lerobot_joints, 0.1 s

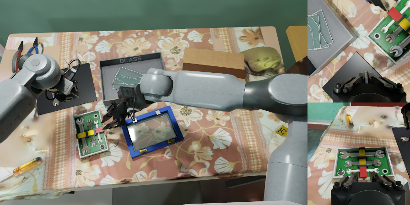R joints 32 71 -80 89 68 -23 -35, 403 204 74, -16 65 -74, 97 24 0, 28. L joints -26 -29 60 -94 7 1 75, 525 315 80, 19 -7 -98, -84 51 -20, 8. Camera 117 26 916, 41 -1 -91, -4 -100 0
{"right_j1.pos": 31.9, "right_j2.pos": 70.5, "right_j3.pos": -80.2, "right_j4.pos": 89.2, "right_j5.pos": 67.8, "right_j6.pos": -22.6, "right_j7.pos": -34.6, "right_grip.pos": 31, "left_j1.pos": -26.1, "left_j2.pos": -28.7, "left_j3.pos": 60.3, "left_j4.pos": -94.3, "left_j5.pos": 7.4, "left_j6.pos": 1.2, "left_j7.pos": 75.2, "left_grip.pos": 9}

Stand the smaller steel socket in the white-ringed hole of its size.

{"right_j1.pos": 31.9, "right_j2.pos": 70.5, "right_j3.pos": -80.2, "right_j4.pos": 89.2, "right_j5.pos": 67.8, "right_j6.pos": -22.6, "right_j7.pos": -34.6, "right_grip.pos": 31, "left_j1.pos": -27.7, "left_j2.pos": -26.3, "left_j3.pos": 62.3, "left_j4.pos": -93.6, "left_j5.pos": -0.7, "left_j6.pos": 4.2, "left_j7.pos": 72.1, "left_grip.pos": 0}
